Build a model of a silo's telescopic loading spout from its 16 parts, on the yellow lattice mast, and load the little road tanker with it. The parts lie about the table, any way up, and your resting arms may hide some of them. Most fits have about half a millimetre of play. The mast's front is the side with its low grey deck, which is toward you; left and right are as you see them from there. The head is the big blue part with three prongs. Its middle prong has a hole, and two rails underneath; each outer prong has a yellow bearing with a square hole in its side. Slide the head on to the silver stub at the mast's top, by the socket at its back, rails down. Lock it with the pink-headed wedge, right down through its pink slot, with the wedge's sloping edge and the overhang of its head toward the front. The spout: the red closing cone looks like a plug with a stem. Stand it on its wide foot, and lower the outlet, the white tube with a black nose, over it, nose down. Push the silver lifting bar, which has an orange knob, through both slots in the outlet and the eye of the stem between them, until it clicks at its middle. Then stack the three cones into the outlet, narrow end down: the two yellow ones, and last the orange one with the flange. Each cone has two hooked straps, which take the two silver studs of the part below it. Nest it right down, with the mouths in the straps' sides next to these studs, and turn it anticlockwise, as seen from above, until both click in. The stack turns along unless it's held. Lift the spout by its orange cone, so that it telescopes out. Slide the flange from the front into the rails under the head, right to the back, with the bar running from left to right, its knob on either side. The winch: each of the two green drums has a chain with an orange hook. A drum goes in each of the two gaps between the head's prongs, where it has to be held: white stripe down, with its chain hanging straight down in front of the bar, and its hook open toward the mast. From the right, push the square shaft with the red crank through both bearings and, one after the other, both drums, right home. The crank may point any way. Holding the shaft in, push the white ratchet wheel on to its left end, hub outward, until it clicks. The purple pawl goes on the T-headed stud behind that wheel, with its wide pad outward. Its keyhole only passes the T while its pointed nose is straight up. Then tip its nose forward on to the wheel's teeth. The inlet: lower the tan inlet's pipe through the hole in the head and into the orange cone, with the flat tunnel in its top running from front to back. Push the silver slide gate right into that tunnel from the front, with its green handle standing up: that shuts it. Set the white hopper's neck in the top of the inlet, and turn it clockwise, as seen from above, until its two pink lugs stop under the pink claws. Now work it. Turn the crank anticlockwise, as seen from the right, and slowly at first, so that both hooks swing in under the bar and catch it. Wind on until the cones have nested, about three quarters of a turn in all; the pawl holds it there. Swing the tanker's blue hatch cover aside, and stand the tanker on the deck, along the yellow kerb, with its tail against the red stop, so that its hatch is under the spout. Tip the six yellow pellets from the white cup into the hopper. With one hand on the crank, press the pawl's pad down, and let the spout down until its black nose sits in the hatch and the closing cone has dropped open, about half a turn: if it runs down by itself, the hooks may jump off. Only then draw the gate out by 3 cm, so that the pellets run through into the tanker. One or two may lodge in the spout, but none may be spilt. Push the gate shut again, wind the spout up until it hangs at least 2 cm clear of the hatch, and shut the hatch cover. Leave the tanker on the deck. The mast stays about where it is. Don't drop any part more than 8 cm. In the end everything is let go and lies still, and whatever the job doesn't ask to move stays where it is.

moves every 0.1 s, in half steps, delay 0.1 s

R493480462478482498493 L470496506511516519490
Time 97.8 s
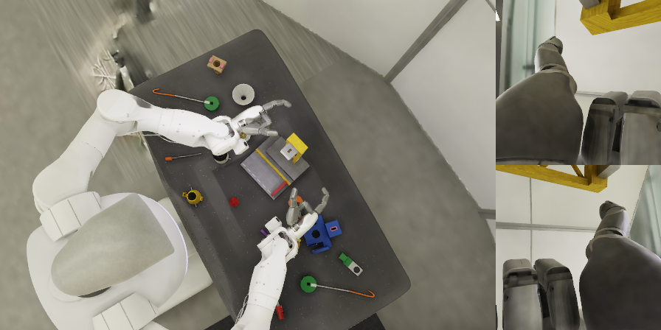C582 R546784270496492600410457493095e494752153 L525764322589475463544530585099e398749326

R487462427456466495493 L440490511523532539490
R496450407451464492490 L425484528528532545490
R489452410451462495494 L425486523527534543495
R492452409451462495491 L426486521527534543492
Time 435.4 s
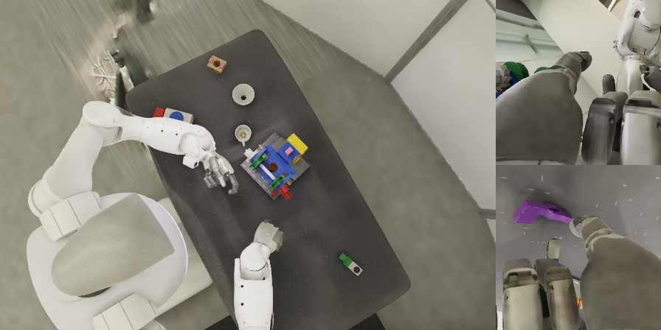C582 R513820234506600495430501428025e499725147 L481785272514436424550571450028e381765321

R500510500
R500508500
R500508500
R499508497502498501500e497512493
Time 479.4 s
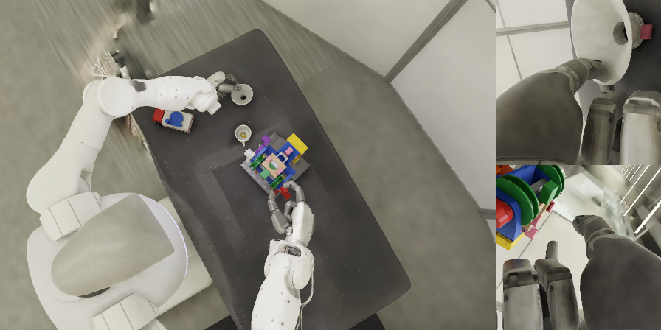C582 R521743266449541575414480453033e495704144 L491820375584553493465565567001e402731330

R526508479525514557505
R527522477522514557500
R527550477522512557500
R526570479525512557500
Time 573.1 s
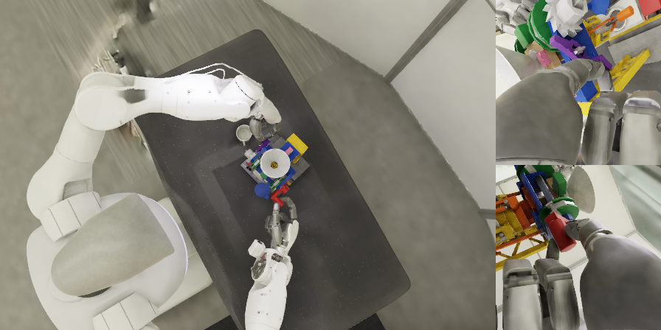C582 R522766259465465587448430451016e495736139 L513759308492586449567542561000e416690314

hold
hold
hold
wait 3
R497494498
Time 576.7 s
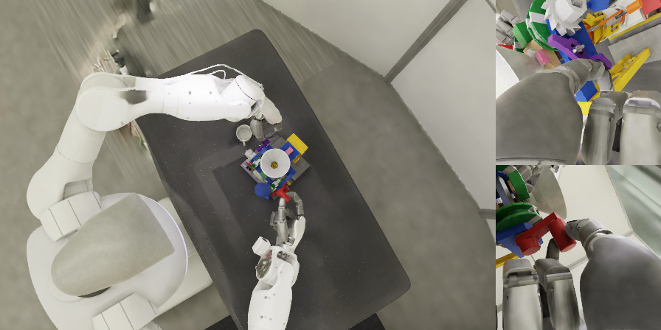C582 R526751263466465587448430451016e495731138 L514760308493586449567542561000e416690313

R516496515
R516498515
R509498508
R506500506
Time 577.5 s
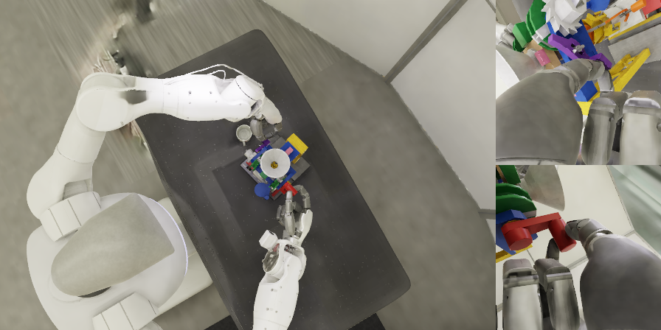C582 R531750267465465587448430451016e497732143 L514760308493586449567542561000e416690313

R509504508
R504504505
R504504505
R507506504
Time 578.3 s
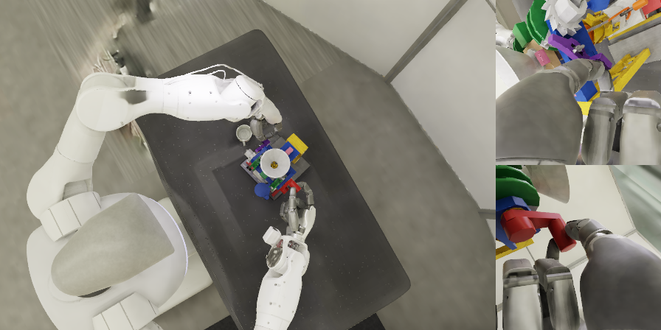C582 R533752270466465587448430451016e498733147 L514760308493586449567542561000e416690313

R503504502
R503504502
R505506503
R505508503
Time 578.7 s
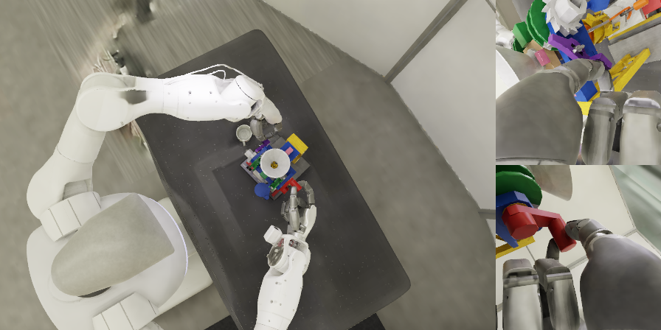C582 R534753271465465587448430451016e499733148 L514760308493586449567542561000e416690313

R503506502
R503506502
R503506502
R503508502
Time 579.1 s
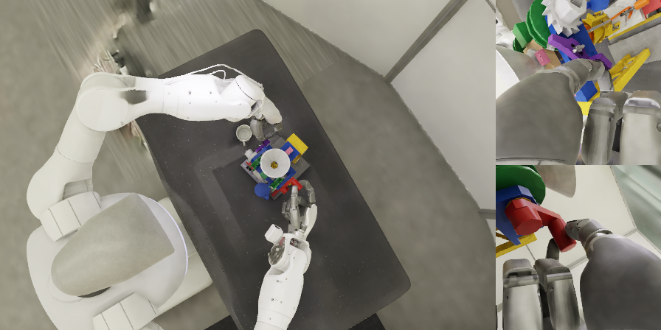C582 R535754271465465587448430451016e499734149 L514760308493586449567542561000e416690313

R503506502
R502504501
hold
hold
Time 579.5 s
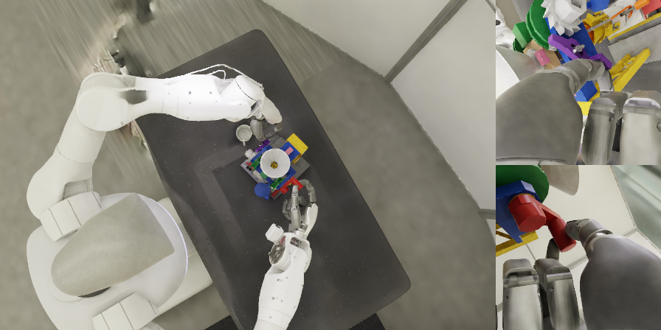C582 R535755272466465587448430451016e499734150 L514760308493586449567542561000e416690313

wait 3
R500502500
R502504501
R502504501
R502504501
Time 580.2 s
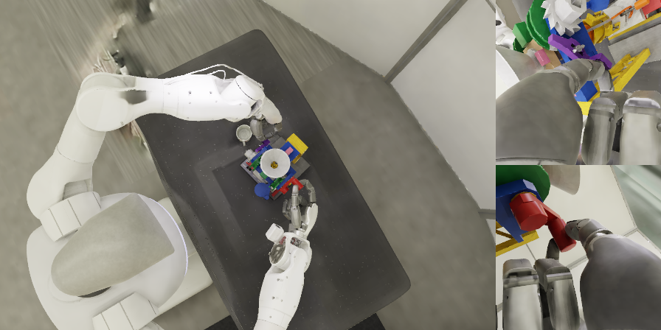C582 R535755272466465587448430451016e499734150 L514760308493586449567542561000e416690313

L497486498
L493472496
L487456506503504499500
L481446514506508499500
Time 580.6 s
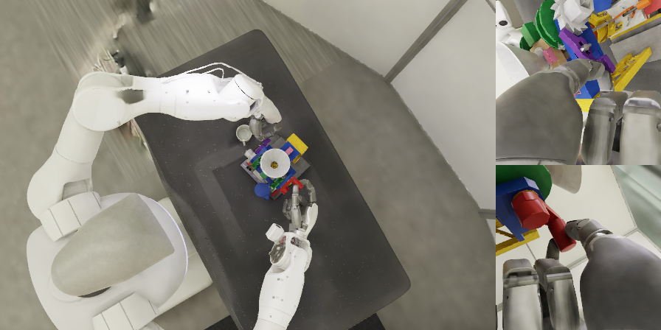C582 R536756272466465587448430451016e499734150 L513756308492586450568542561000e414688313

L469444504519530493500
L458448487533550490500
L456450479536554488500
L458452477536554488500
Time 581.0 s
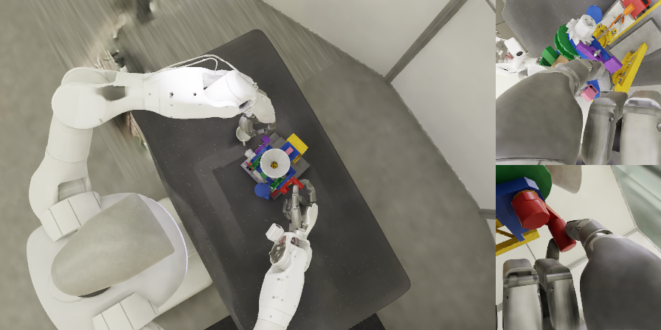C582 R536756272466465587448430451016e499734150 L506745307486594468584528547000e407681312

L469466468536556488508
L477478459538556486508
L480486454538556486510
L483488453536554488506
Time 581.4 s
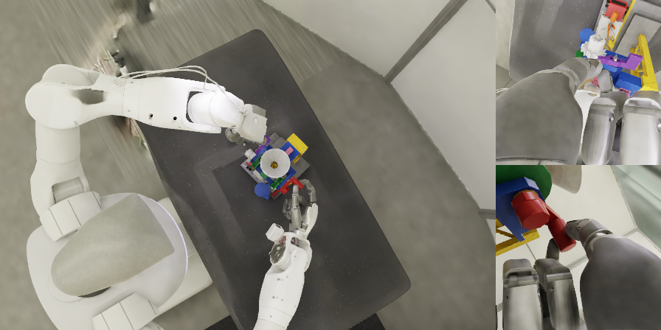C582 R536756272466465587448430451016e499734150 L499739300489599502599511513004e400675311

L483490453536554488509e480492501
L483488453536556488507e480498506
L492500454536556488509
L501512451536556488507
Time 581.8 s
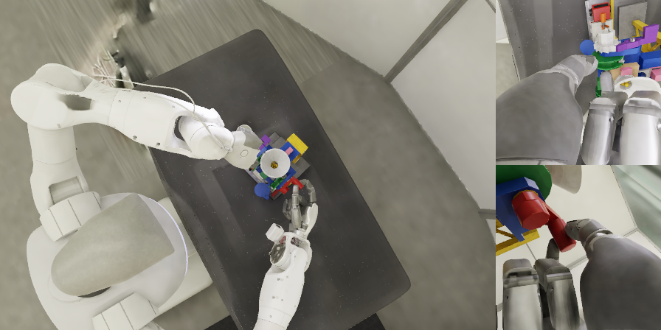C582 R536756272466465587448430451016e499734150 L496737290505595531596503474015e396673310

L511526450536556488509
L518534450536554488507e529508495
L523544453536552488500e537514498
L526548457534550488500
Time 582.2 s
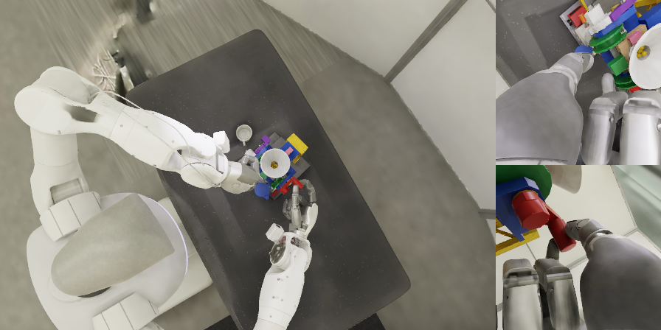C582 R536756272466465587448430451016e499734150 L499743280531581549578508438024e400672307

L532554469529542492500
L539560480523534494500
L524538489511518498500
L505512496
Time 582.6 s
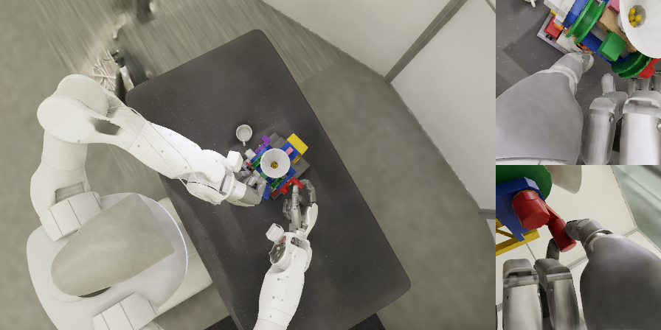C582 R536756272466465587448430451016e499734150 L505754274550569552559517421024e409673303

hold
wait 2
L505500503
L507502507
L507502507
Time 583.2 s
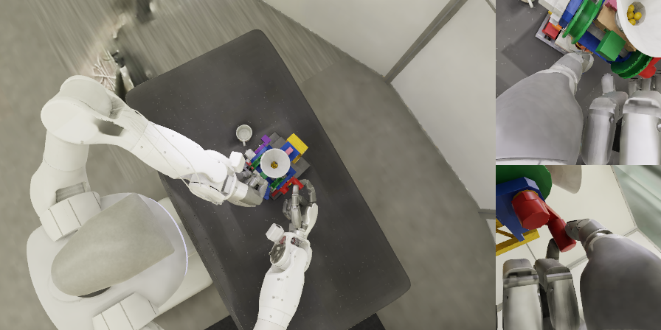C582 R536756272466465587448430451016e499734150 L506755274550569552558517420024e410674303

L507502507
L507502507
L506502506
L504502505
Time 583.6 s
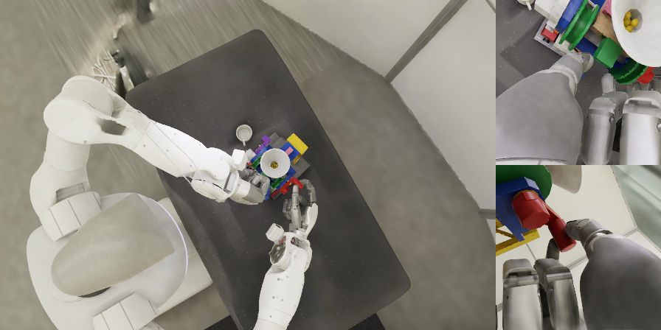C582 R536756272466465587448430451016e499734150 L508755276550569552558517420024e411675303

L504502505
L506502506
L504502505
L502502504
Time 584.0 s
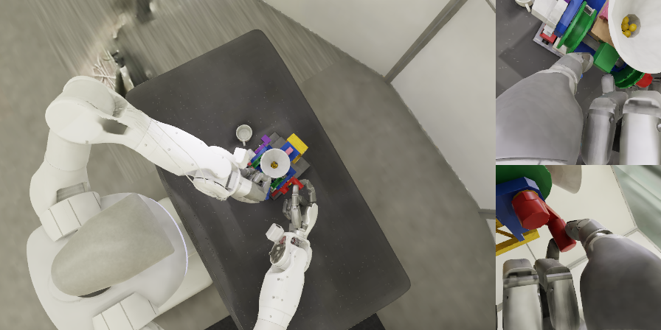C582 R536756272466465587448430451016e499734150 L509755277550569552558517420024e412675303

L505502503
L507502504
L506502506
L506500506
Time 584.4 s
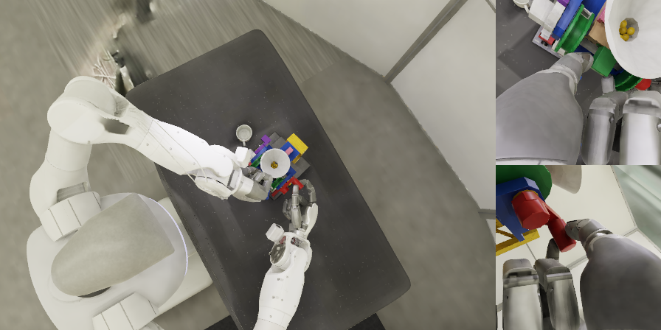C582 R536756272466465587448430451016e499734150 L510756277550569552558517420024e412676303

L504500505
L502502504500500500495
L501502503500500500495
L502500501500500500491
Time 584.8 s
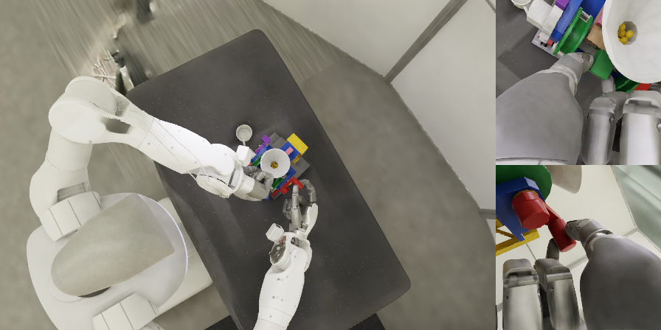C582 R536756272466465587448430451016e499734150 L510756278550570551558517420023e412676304

L502500501500500500491
L501500503501498498492
L501500503501498498495
L501498503500500500495
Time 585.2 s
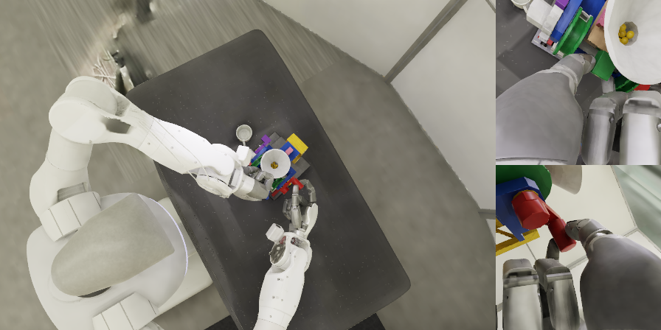C582 R536756272466465587448430451016e499734150 L510756278550570551558517420020e412676304

L501498503500500500505
hold
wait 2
L497500498
L493500493
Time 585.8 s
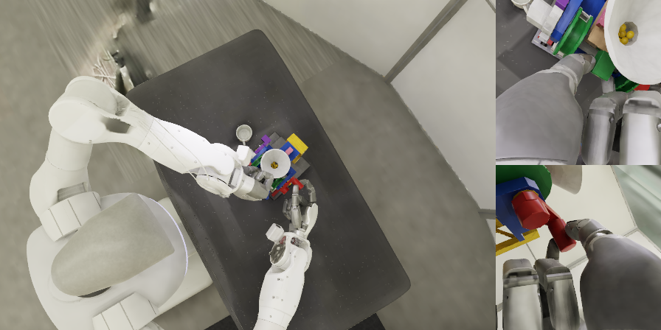C582 R536756272466465587448430451016e499734150 L510756278550570551558517420020e412676304

L491500492
L491500492
L491500492
L491500492
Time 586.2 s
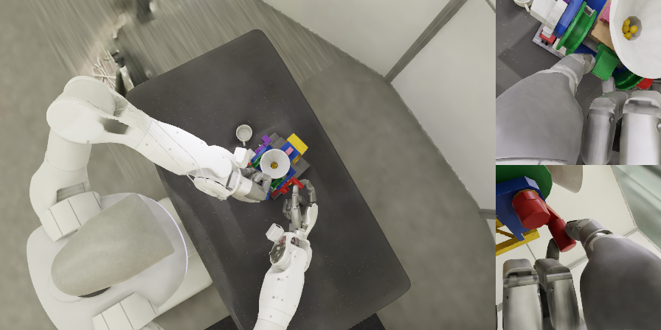C582 R536756272466465587448430451016e499734150 L509756277550569552558517420020e412675304

L493500493
L494500494
L494500494
L494500494
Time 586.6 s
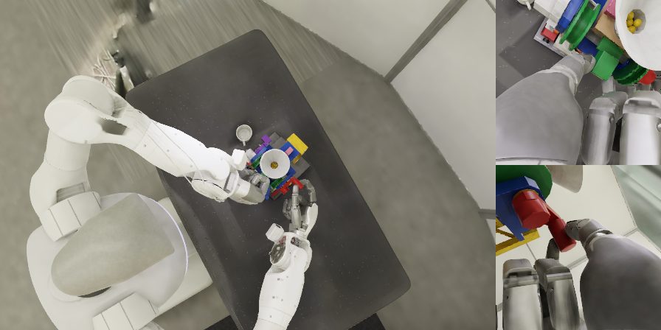C582 R536756272466465587448430451016e499734150 L507756275550569552558517420020e411675303

L494500494
L493500493
L493500493
L494500494
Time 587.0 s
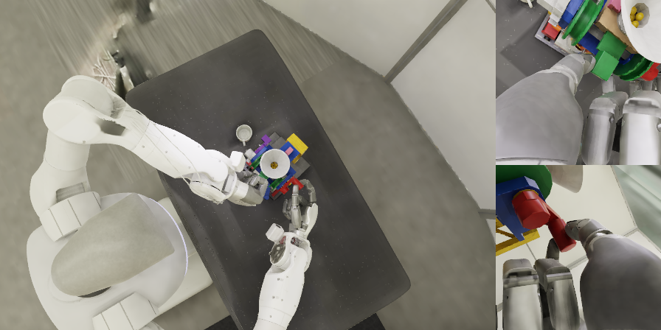C582 R536756272466465587448430451016e499734150 L506756274550569552558517420020e411675303

L493500496
L493500496
L494500494
L496502495
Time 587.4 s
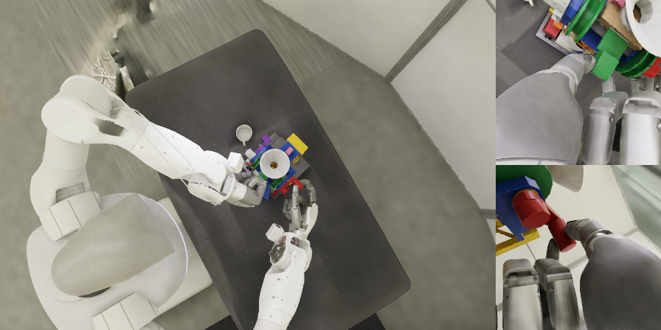C582 R536756272466465587448430451016e499734150 L505756273550569552558517420020e410674303

hold
hold
hold
hold
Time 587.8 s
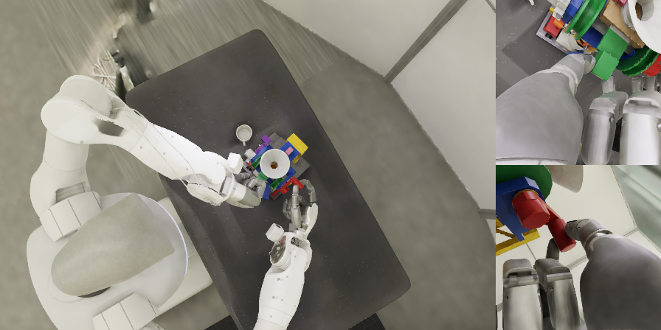C582 R536756272466465587448430451016e499734150 L505756273550569552558517420020e410674303

hold
hold
hold
hold
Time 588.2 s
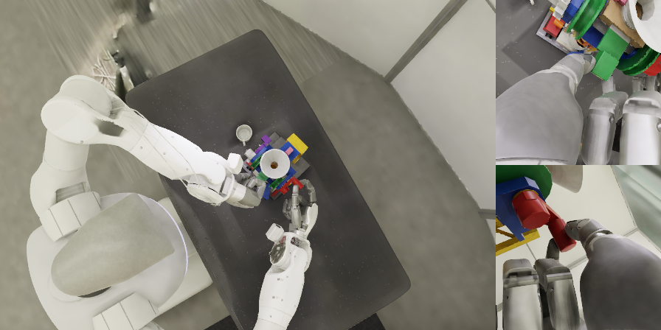C582 R536756272466465587448430451016e499734150 L505756273550569552558517420020e410674303

hold
hold
hold
hold
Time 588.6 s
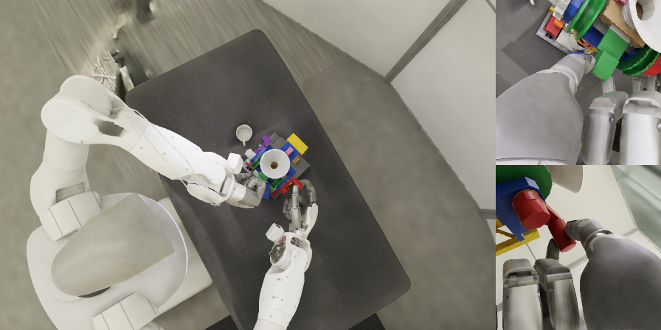C582 R536756272466465587448430451016e499734150 L505756273550569552558517420020e410674303

hold
hold
hold
hold
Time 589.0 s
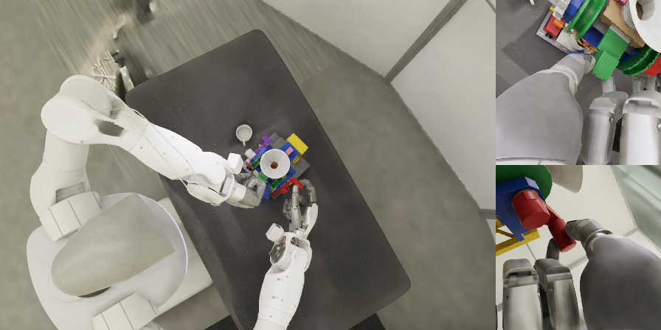C582 R536756272466465587448430451016e499734150 L505756273550569552558517420020e410674303

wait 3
L502498501
L504498505
L506500506
L507500507
L505500503
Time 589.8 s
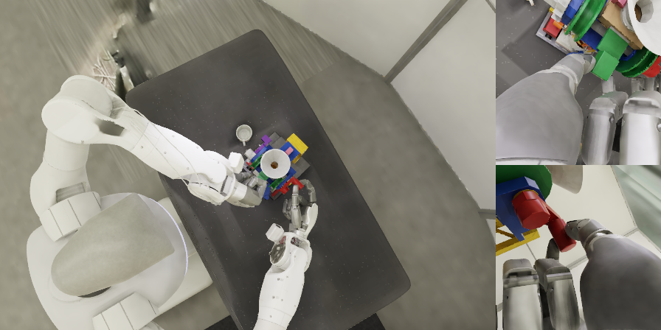C582 R536756272466465587448430451016e499734150 L506756274550570551558517420020e410674303

L505500503
L506500506
L506500506
L506498506
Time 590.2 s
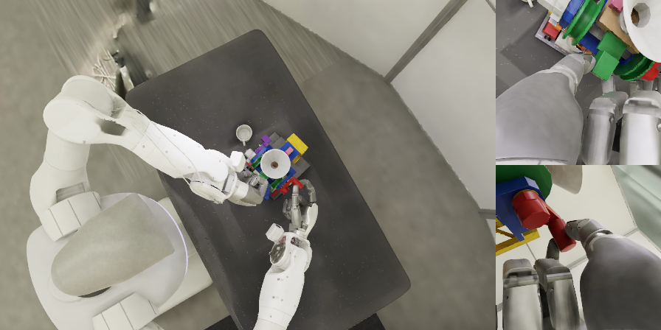C582 R536756272466465587448430451016e499734150 L507756275550570552558517420020e411675303

L504498505
L504500505
L506500506
L507500507
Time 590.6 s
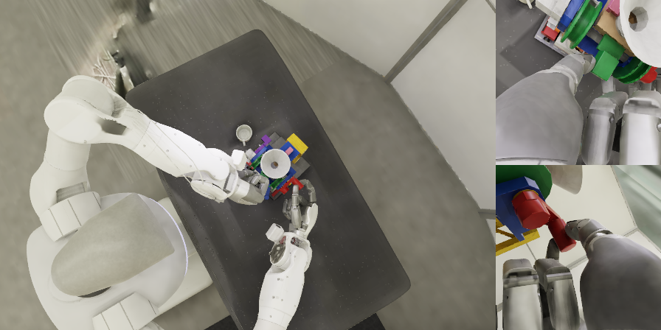C582 R536756272466465587448430451016e499734150 L507756275550570551558517420020e411675304

L507500507
L505500503
L505500503
L506498506
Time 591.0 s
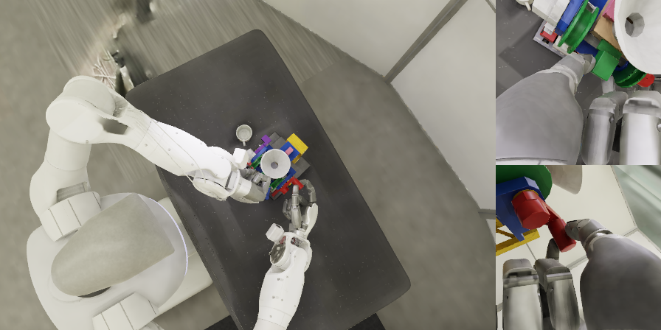C582 R536756272466465587448430451016e499734150 L508756276550570552558517420020e412675304

L506500506
L506500506
L504500505
L505500503
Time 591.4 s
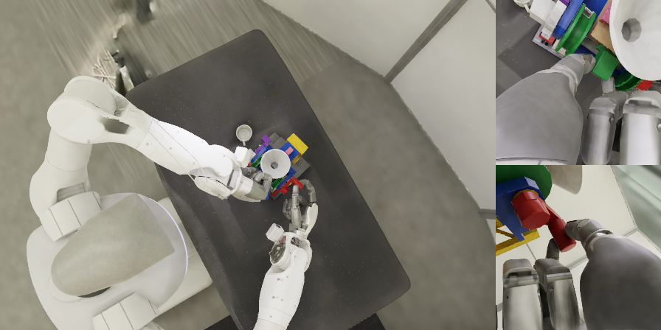C582 R536756272466465587448430451016e499734150 L509756277550570552558517420020e412676304

L507500504
L506500506
L506500506
L500500500
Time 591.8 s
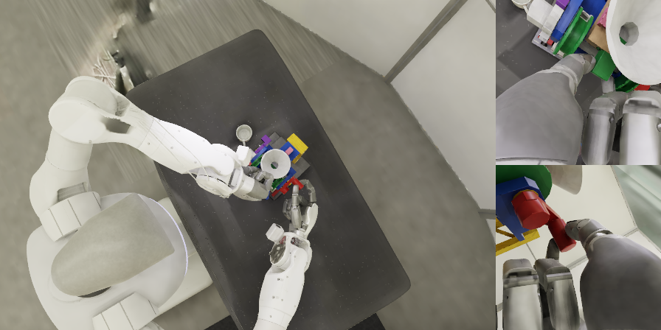C582 R536756272466465587448430451016e499734150 L510756278550570551558517420020e412676304

L500500500
hold
hold
hold
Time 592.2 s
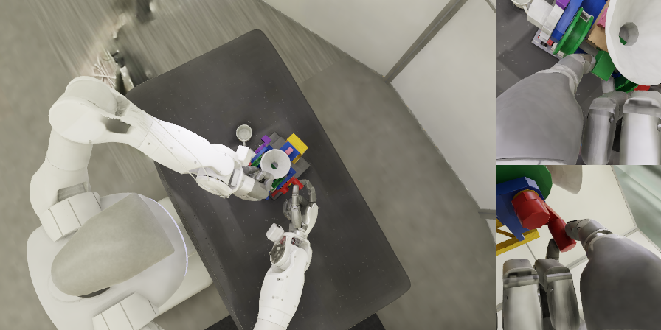C582 R536756272466465587448430451016e499734150 L510756278550570552558517420020e412676304

L502500501500500500514
L502500501500500500511
L500500500500500500505
hold
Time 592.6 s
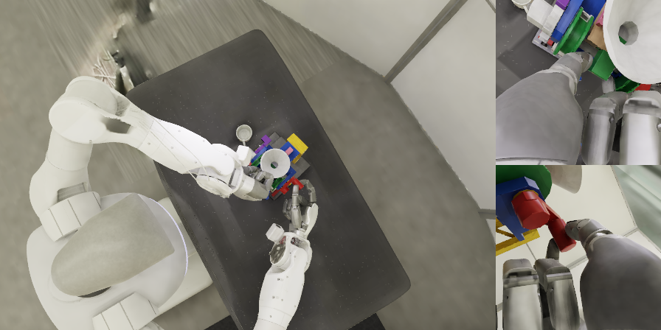C582 R536756272466465587448430451016e499734150 L510756278550570551558517420026e412676304

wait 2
L493498493
R498498499 L484498485
L479496481
L480496483
